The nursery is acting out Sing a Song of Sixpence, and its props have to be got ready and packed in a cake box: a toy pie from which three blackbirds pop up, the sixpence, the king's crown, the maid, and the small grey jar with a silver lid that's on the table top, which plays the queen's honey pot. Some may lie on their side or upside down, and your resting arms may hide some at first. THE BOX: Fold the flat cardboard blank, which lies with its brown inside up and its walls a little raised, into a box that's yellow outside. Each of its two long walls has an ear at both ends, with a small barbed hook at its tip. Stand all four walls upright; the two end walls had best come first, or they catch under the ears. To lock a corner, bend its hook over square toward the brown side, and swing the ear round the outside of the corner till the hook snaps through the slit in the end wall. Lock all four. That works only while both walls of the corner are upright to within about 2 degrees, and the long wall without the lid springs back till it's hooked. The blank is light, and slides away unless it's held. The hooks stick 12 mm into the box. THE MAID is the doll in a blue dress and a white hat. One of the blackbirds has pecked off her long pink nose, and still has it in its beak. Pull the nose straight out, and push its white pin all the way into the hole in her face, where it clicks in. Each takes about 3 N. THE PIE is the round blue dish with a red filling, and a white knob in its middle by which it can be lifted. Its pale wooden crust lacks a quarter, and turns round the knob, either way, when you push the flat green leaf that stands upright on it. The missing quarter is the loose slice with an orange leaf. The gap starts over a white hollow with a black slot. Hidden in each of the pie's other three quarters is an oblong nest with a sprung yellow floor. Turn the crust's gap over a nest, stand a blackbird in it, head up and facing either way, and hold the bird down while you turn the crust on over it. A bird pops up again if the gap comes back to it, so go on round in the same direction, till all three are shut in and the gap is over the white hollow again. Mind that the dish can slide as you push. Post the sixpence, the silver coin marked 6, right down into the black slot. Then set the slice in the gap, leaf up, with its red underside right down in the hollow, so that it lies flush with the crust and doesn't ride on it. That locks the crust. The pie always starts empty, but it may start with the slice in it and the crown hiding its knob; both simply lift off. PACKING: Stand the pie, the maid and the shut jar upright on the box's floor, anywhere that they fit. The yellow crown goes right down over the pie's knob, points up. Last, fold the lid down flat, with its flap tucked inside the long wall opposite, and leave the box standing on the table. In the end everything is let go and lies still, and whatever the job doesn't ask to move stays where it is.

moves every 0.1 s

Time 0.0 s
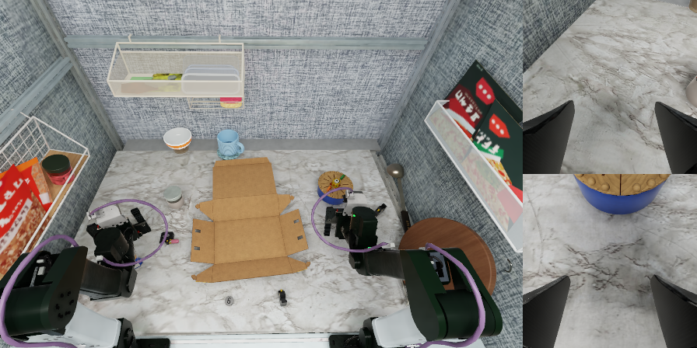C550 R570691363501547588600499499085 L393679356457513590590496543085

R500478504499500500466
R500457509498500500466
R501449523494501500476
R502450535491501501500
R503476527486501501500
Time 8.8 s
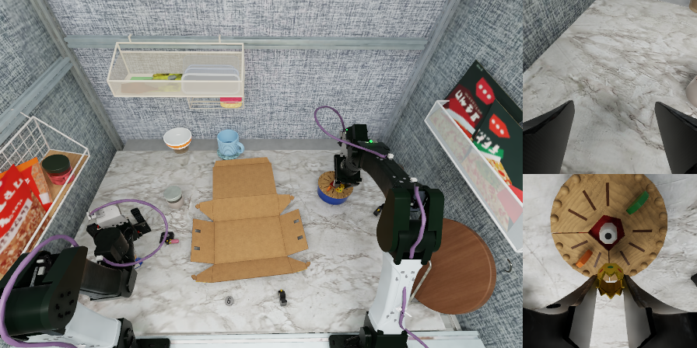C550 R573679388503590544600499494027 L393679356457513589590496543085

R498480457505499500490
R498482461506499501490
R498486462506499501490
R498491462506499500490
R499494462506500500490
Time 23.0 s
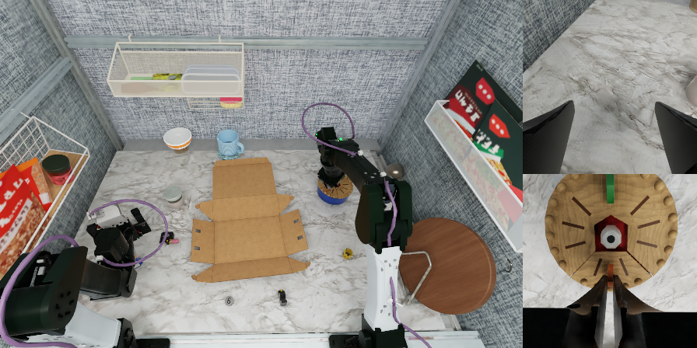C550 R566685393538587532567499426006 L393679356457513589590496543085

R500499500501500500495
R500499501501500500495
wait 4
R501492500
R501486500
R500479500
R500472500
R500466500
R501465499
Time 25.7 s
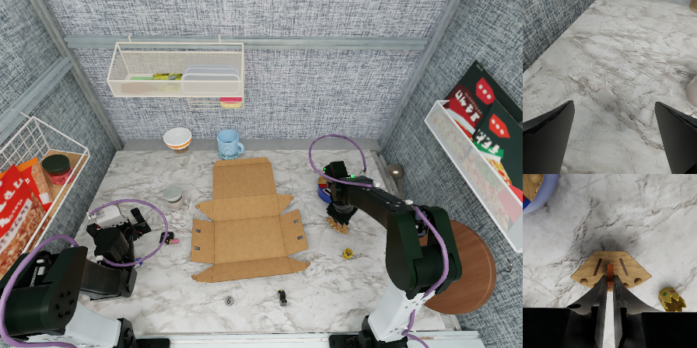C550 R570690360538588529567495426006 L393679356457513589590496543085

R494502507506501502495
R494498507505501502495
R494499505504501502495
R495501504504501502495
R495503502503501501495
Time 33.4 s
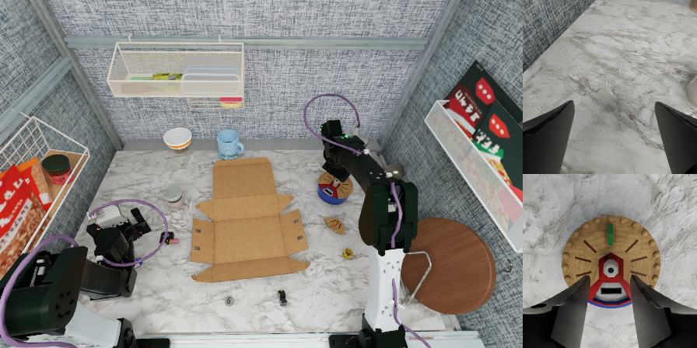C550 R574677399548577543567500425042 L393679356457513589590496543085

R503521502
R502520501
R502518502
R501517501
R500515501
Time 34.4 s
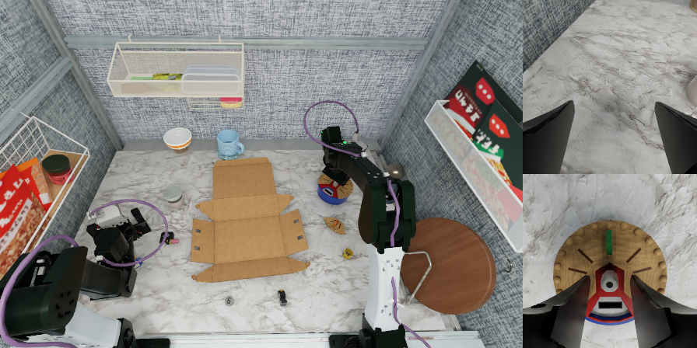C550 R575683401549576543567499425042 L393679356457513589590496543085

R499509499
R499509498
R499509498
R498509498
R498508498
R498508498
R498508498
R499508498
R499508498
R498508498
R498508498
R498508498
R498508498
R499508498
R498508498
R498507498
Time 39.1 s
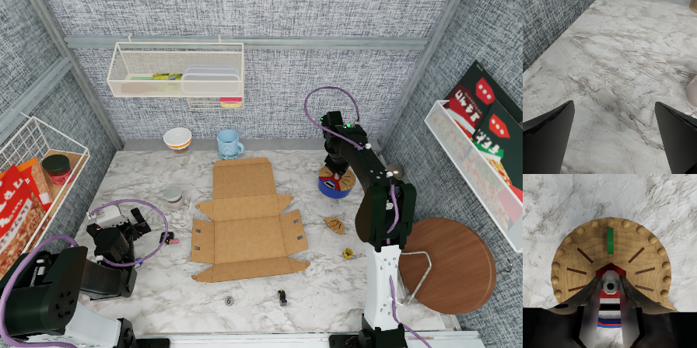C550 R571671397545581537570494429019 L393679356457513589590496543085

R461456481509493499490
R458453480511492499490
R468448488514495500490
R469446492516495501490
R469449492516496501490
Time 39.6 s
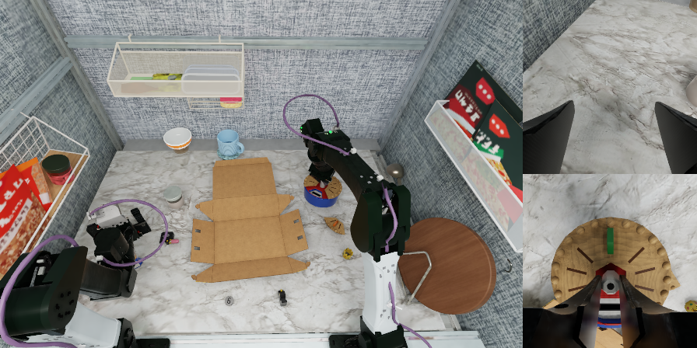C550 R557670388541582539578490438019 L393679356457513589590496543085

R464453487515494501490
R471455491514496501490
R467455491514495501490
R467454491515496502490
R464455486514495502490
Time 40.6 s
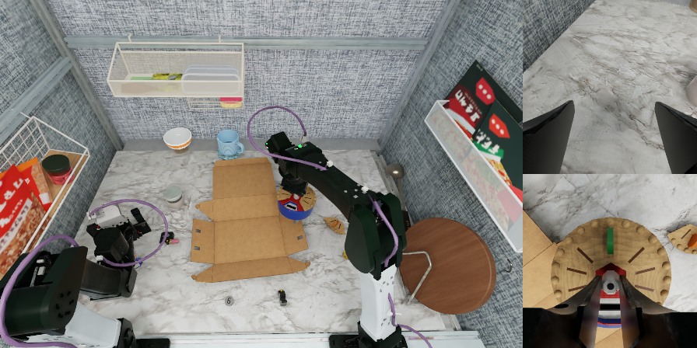C550 R531669375532583546588492453019 L393679356457513589590496543085

R471457488513496502490
R472457487513497502490
R468457483513496502490
R477457487512497501490
R474457485512496502490
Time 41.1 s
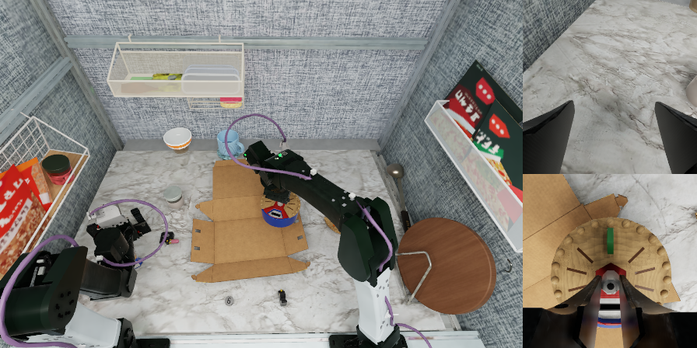C550 R518669368526583550592493462019 L393679356457513589590496543085

R474456485512496502490
R468456483512496502490
R476455489512498502490
R471455489513497503490
R470457490513496503490
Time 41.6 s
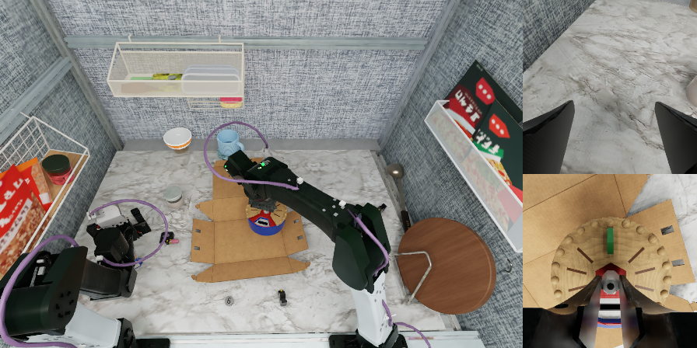C550 R506667360521583552595494470019 L393679356457513589590496543085

R466461487512495503490
R474463492511497502490
R470466491510497503490
R468471491510497502490
R464474488509496501490
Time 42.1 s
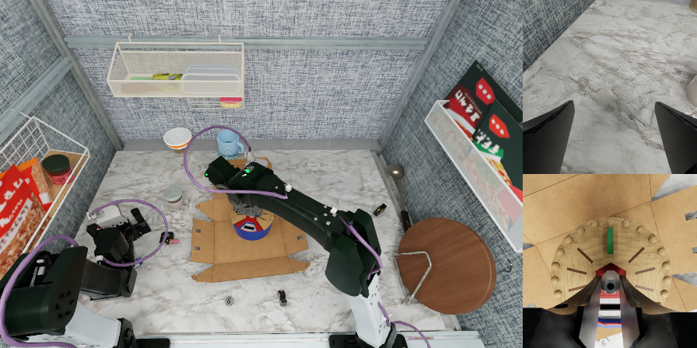C550 R495665354515582556598496478019 L393679356457513589590496543085

R465482486509495501490
R467489487509495502490
R481496495509498502490
R490501504509501503490
R496504508509503503490
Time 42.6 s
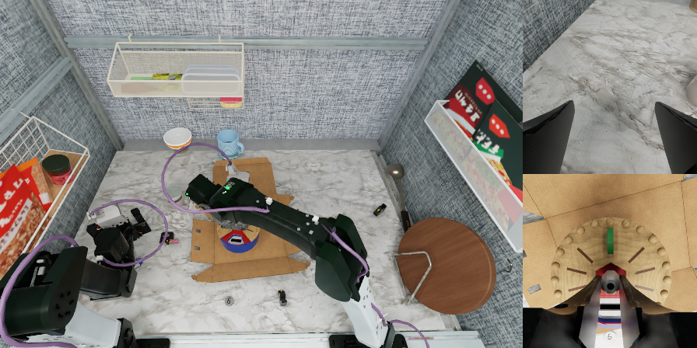C550 R486671347512582556599494486019 L393679356457513589590496543085

R496495509510503503490
R494489511510503504490
R493484512511503505490
R494486512511503505490
R496487510510503504490
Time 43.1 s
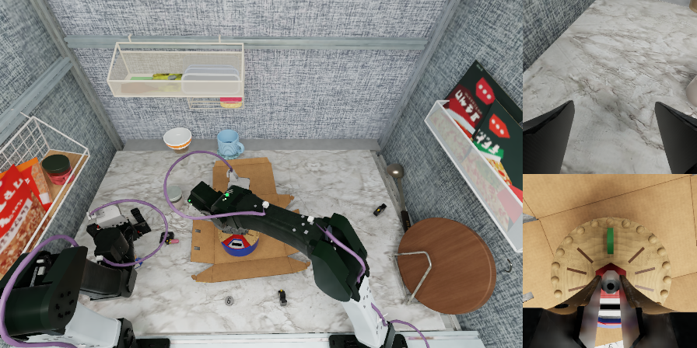C550 R486677347512582556599495486019 L393679356457513589590496543085

R497485510510503503490
R496482511510503504490
R495482512510503504490
R496483511510503503490
R496481510510502503490
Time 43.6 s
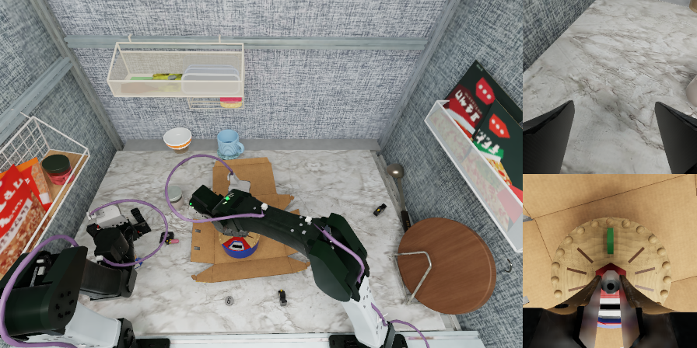C550 R486680347512582556599495486019 L393679356457513589590496543085

R496480510510502503490
R497478510509503503490
R497476510509503503490
R497475511509503503490
R496475510509502503490
R496475510510502503490
R496475510509502503490
R496475510509502503490
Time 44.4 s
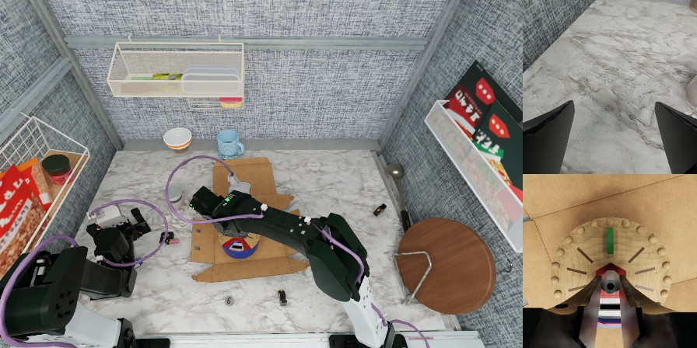C550 R486681347512582556599496485019 L393679356457513589590496543085

R497475510509502503490
R496475509509502503490
R496475509509502503490
R496475509509502503490
R497477511509502503490
R497479512508502504490
R498482513508503504490
R498484513507502504490
R499488511507502504490
R500492510506502503490
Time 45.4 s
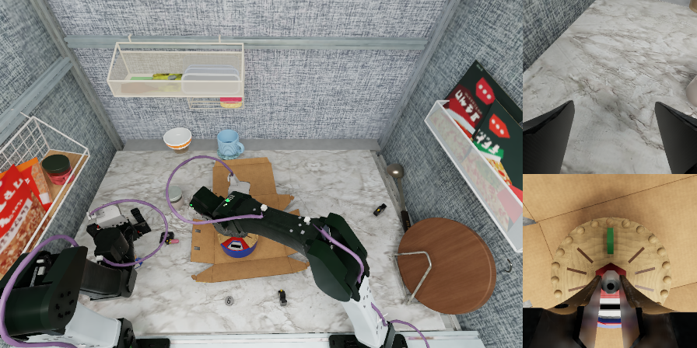C550 R485682348511581557599497485019 L393679356457513589590496543085

R500494510506502503490
R499493510506502503490
R497489511506502504490
R497490511506502503490
R498492510506502503490
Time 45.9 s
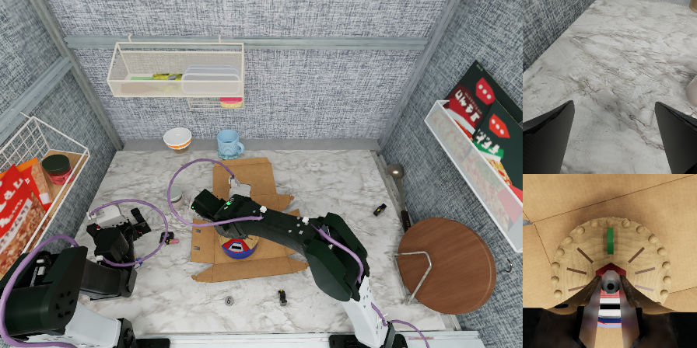C550 R485684349510581558599498485019 L393679356457513589590496543085

R499494509506502503490
R499496509505502502490
R500498508505502502490
R500499508505502502490
R500498508505502502490
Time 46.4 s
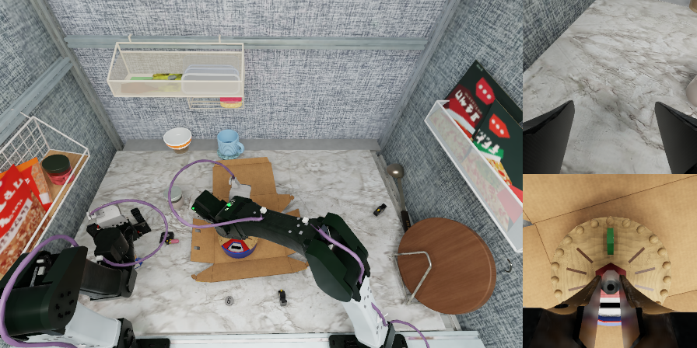C550 R485685349509580559599499485019 L393679356457513589590496543085

R500498508504502501490
R500498508504502501490
R500498508504502501490
R500498508504502501490
R500498508504502501490
R500498508504502501490
R500498507504502501490
R500498508504502501490
R500498508504502501490
R500498508504502501490
R500498508504502501490
R500498508504502501490
R499494509505502501490
R499489511505502502490
R498485513506502502490
R498480515507502503490
R497476517507502504490
R497472519508502504490
R496471519508502504490
R495471516508501504490
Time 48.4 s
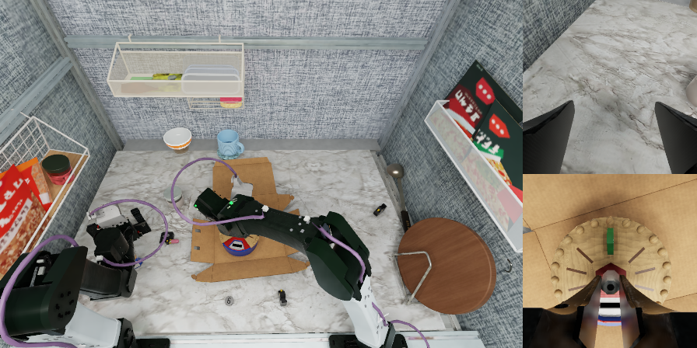C550 R486685351510580559599500484019 L393679356457513589590496543085

R493472514508500504490
R493474512507500503490
R494476512507500503490
R494477512507501503490
R494479511507501503490
R494481511507501503490
R494485510506501502490
R496488508504500501490
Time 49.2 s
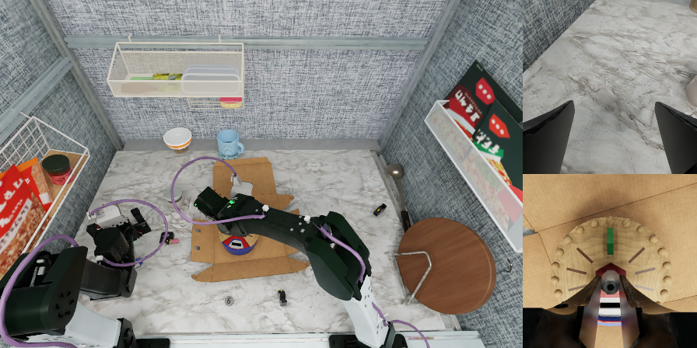C550 R485684351509580560599501484019 L393679356457513589590496543085

R496488507504500501490
R497490506503500501490
R497492505502500500490
R498493504
R498496503500500499490
R499499502
R499500501499499499490
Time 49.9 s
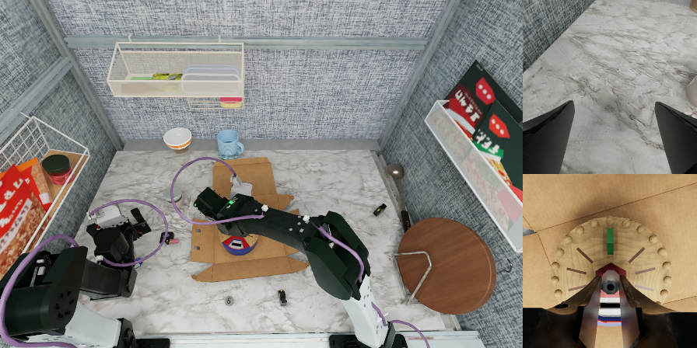C550 R485685351509580559599500484019 L393679356457513589590496543085

hold
hold
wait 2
R499499501499500499517
R499498500499500499517
R499492499499500499516
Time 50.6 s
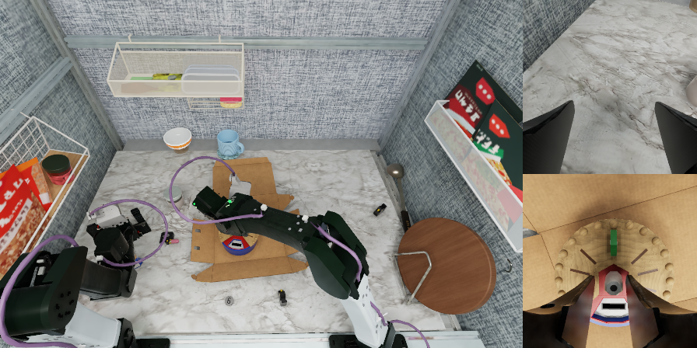C550 R484684352509580560599501485034 L393679356457513589590496543085

R502488496
R503484493
R505481491498500498500
R505479493497501498500
R504477495497502498500
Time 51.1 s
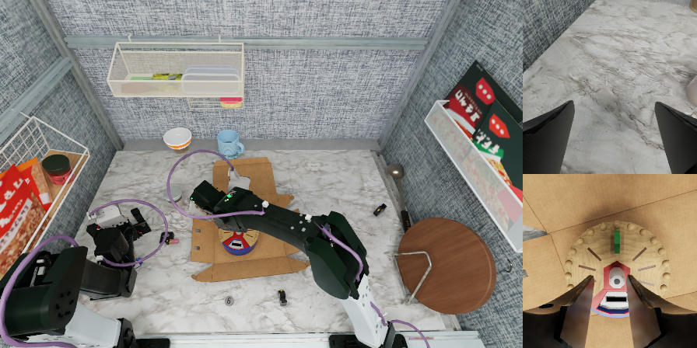C550 R483678352508580560599501485034 L393679356457513589590496543085

R502482503497504498500
R502493507496505498500
R506508508494506496500
R510515506493506495500
R508512503494505496500
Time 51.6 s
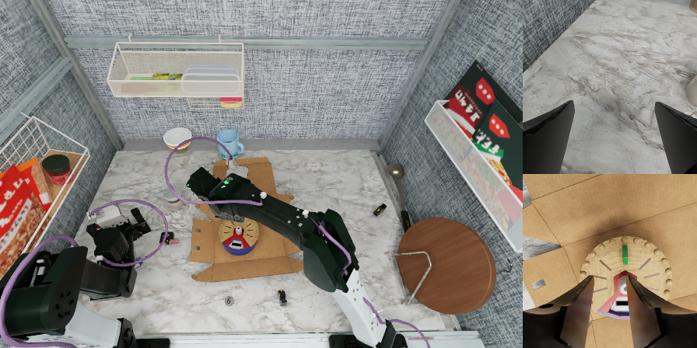C550 R482674358511580559598501480034 L393679356457513589590496543085

R505506502495504498500
R503503501496504499500
R503504502496504499500
R504506502496504499500
R504507499495503498500
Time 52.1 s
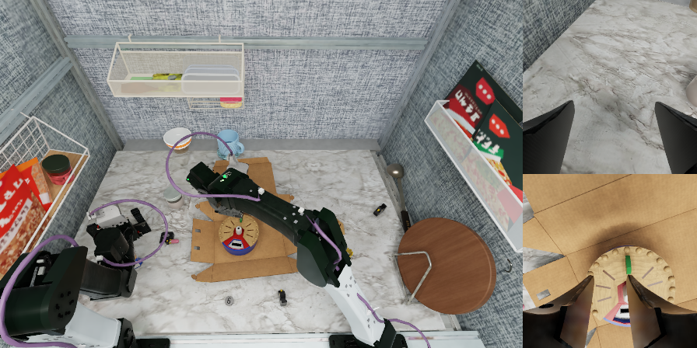C550 R481674362513580558597501477034 L393679356457513589590496543085

R505506496496502498500
R504505494496502499500
R504505492496501499500
R504504492496501499500
R504504492496501499500
R504504492496501499500
R504504493496501499500
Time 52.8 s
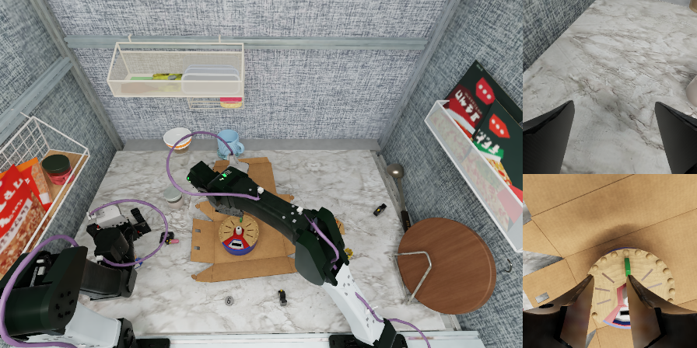C550 R482675362514581557597500476034 L393679356457513589590496543085

R503504493496501499500
R502504494497501500500
R501503495
R501503495
R501504495
R501504495
R501503495
R501503495
R501504495
R501504495
R501504495
R501504495
R501504495
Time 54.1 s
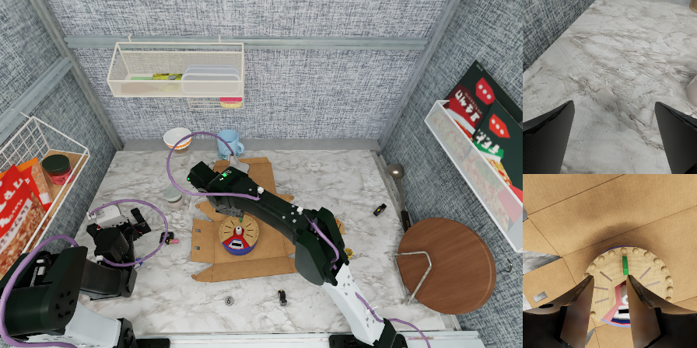C550 R482675361514581556597500476034 L393679356457513589590496543085

R501504495
R501502496
R501500498
R501499498
R501499498
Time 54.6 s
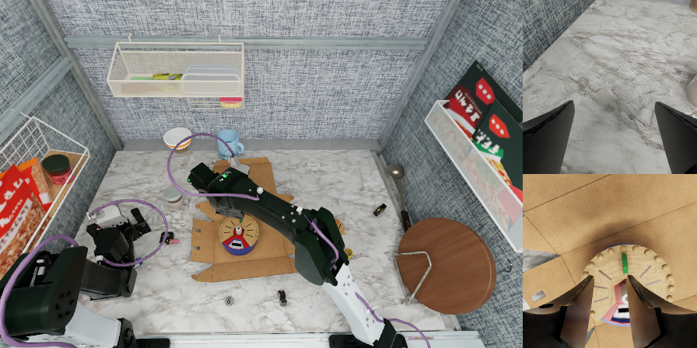C550 R482676361514582555597500475034 L393679356457513589590496543085

R501499498500500499466
R501499499500500499466
R501499499500500499478
R501499498
R501499498
R501499498
R501506498
R500514498
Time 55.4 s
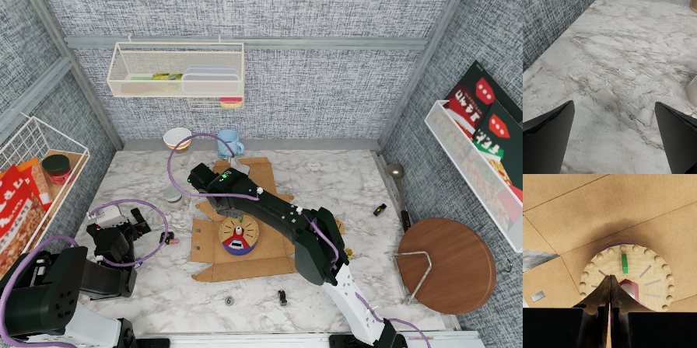C550 R482677360515582555597499475000 L393679356457513589590496543085

R499520498
R497519500
R494512502502500502500
R493507503502500503500
R494502503502500503500
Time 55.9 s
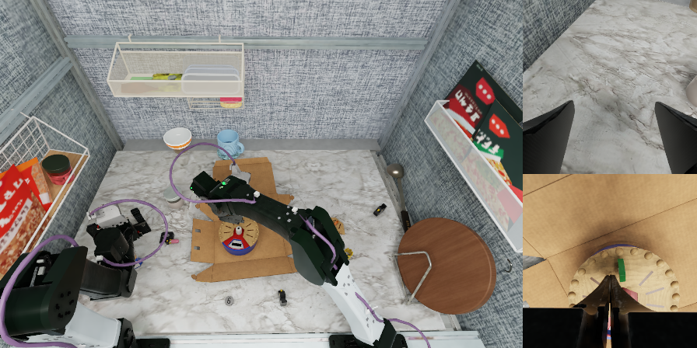C550 R483684360516583554597497475000 L393679356457513589590496543085

R496503502
R501502501
R503500502
R507497502
R511496502
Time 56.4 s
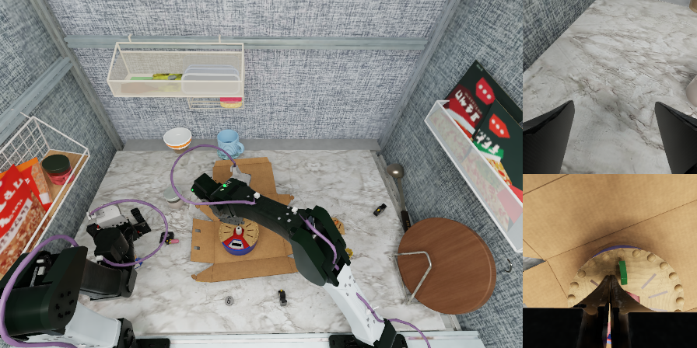C550 R483686360515583554597499475000 L393679356457513589590496543085

R516497501
R520497499
R520497496
R520497494
R518497492
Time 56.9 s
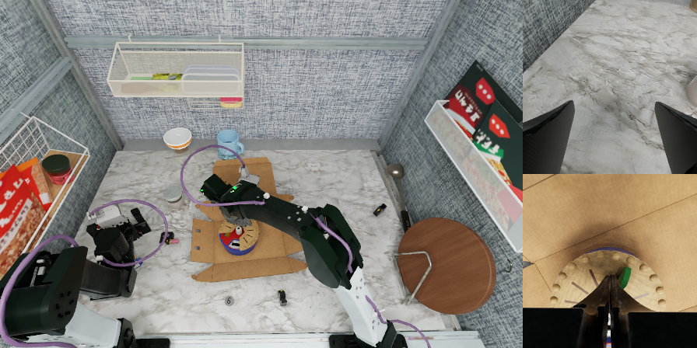C550 R489686359514582555596501473000 L393679356457513589590496543085

R517497490
R515497491500498498500
R514497491499498497500
R513497491499498497500
R514497490499498496500
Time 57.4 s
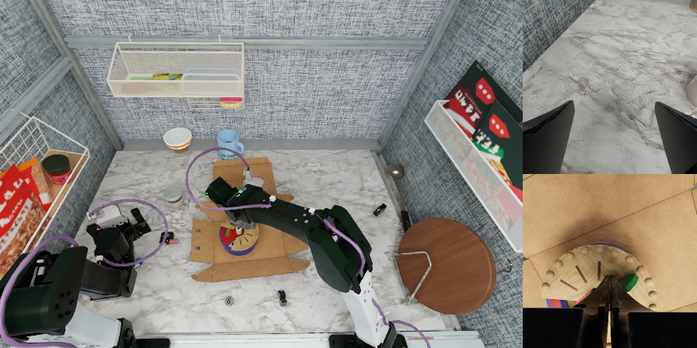C550 R491686357512582556596504473000 L393679356457513589590496543085

R514496489499498496500
R513496490499498495500
R512496491499498495500
R511496491499498495500
R511496491499498495500
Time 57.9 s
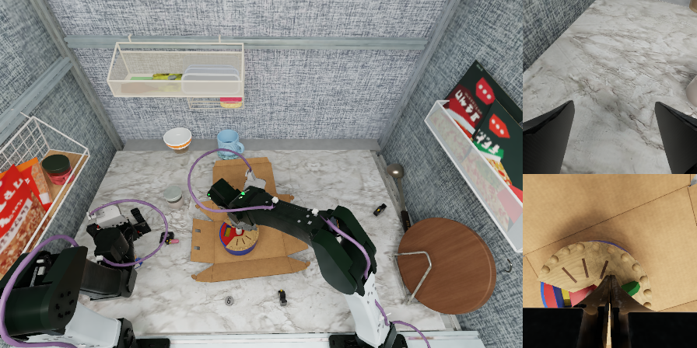C550 R492686356512582556596504474000 L393679356457513589590496543085

R511497491499498495500
R510497492499498495500
R510496492499498495500
R510497492499498495500
R510496492499498495500
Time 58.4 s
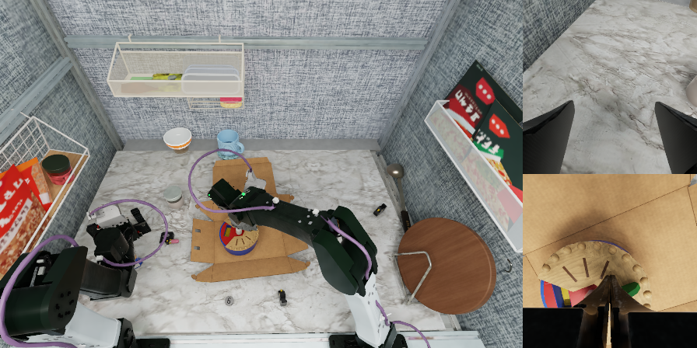C550 R492686356511582556596505474000 L393679356457513589590496543085

R510497492499498495500
R510496492498498494500
R510496492498498494500
R510496492498498494500
R510497492498498494500
R510496492498498495500
R510496492498499495500
R510497492498499495500
R510496492498498495500
R510497492498498495500
R510497492498499495500
R510497492498498495500
R510497492498499495500
R510497492498498495500
R510497492498498495500
R510497492498498495500
R510496492498499495500
R510496492498499495500
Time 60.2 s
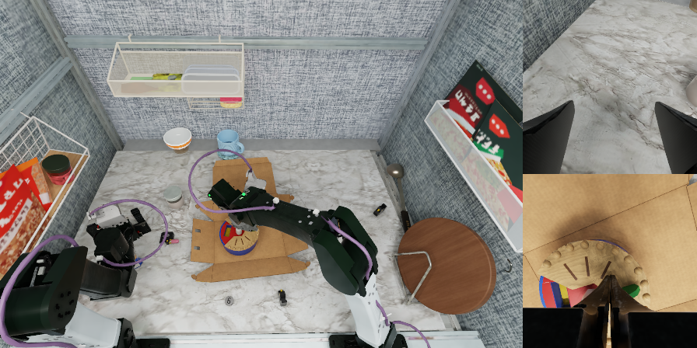C550 R492686355512582555596504474000 L393679356457513589590496543085

R509497493499499495500
R508497495500499496500
R507496496500499496500
R505496498500499497500
R504496499
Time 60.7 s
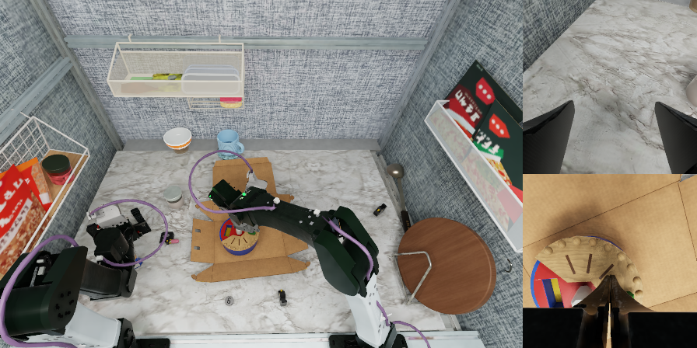C550 R494686354513583554597501474000 L393679356457513589590496543085

R503496499
R502496499
R502496499
R502496501501499498540 L502485500500500500460
R503495503501499498540 L504470499500500500460
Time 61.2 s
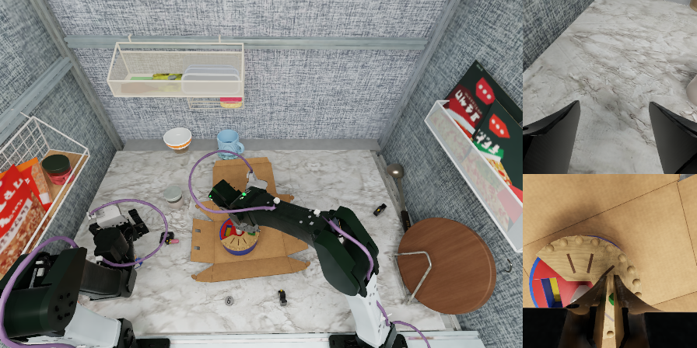C550 R494685354514583554597501474022 L393678356457514589590497543059

R503495504501499499533 L505457499500500500467
R501494506 L518460496497501499493
R501492507 L530482489489502498500
R499492508 L528507487484502498500
R496487509503500502500 L528521482482501498500
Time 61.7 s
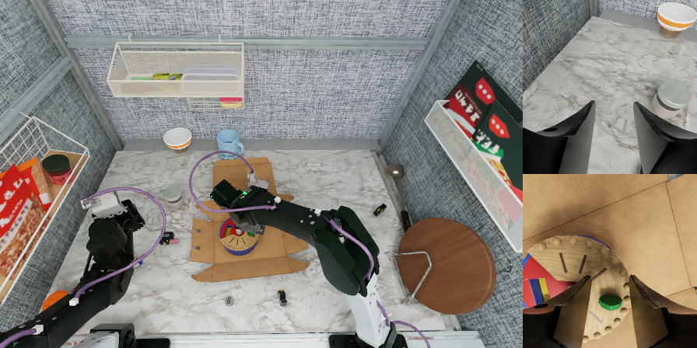C550 R497686353517584552597496475040 L402660355462510592592495539040

R494482510503500502500 L528524480482500498500
R494478510503500503500 L537521478483501498500
R493480511504500503500 L525511484489499498500
R495483509503500503500 L522508483490498499500
R496482509503500503500 L523510482489497499500
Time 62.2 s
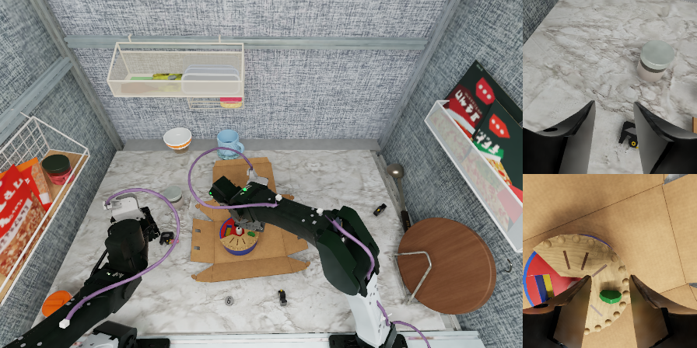C550 R497682353517584552597495475040 L415666349467525591594499534040

R495477510504500503500 L533510479488499499500
R494479511504500504500 L524505484492498499500
R494478510504500504500 L520506482491497499500
R496478510504500503500 L521508480490496499500
R496475510504501504500 L532507478489499499500
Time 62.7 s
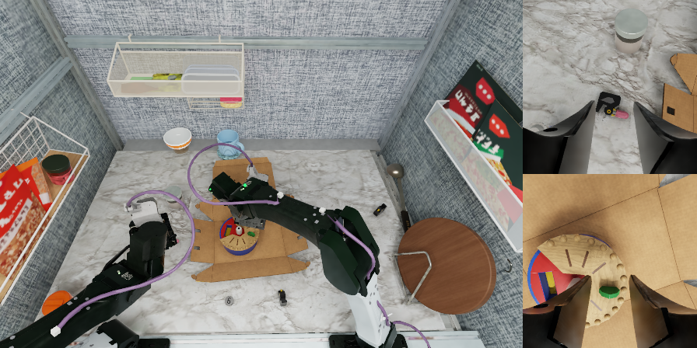C550 R497679354517584552597495475040 L430668343473535590596499529040

R495477510504501504500 L523506483492498500500
R510483512505503503500 L519510481491496501500
R524488513505505503500 L520511479490496502500
R537490515506507502500 L530508478489498502500
R528488515507506503500 L520505483492498502500
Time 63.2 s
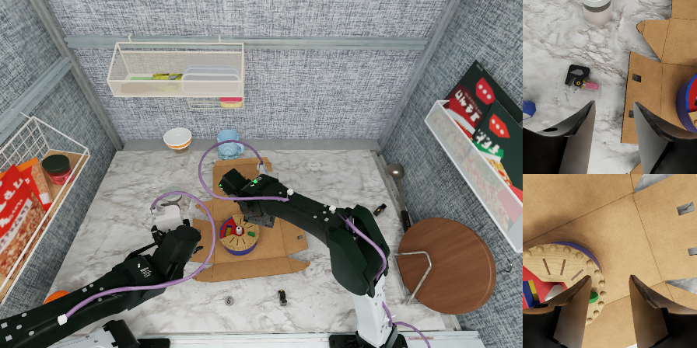C550 R506678354522584549595493470040 L445671337479546586597500524040

R525487518508505504500 L517506482492497502500
R525489518509505504500 L518508480492497502500
R535493518509506503500 L529507478491499502500
R527491518509506503500 L519505483494498503500
R527489521510506503500 L517505483494498503500
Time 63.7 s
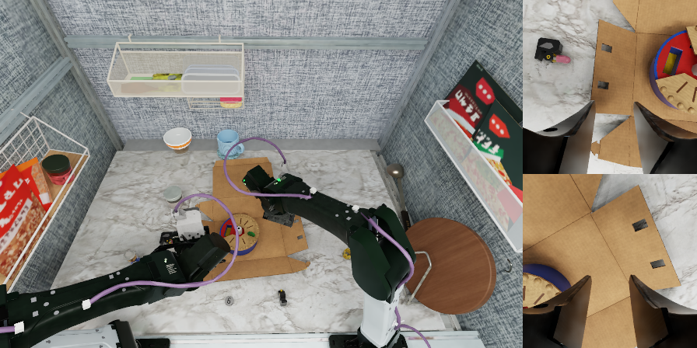C550 R520678356526583549592493463040 L457673331483555582598500521040

R526490521510505502500 L518504482493498503500
R535494520509506501500 L528504480492500503500
R528492519509505501500 L520504484493499503500
R529490521510506502500 L519506481492500503500
R529490521510505501500 L521507479491500503500
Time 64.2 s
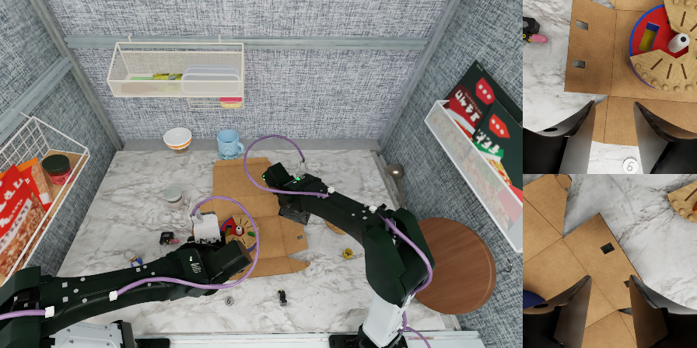C550 R533679358530582548589493456040 L468675326485561578598500519040

R537492521510506501500 L531507477490502502500
R530491520509505501500 L522506481492502503500
R530491520509505501500 L520507480491502503500
R530491520510505501500 L521507479491502503500
R537494520510506500500 L531507477490503503500
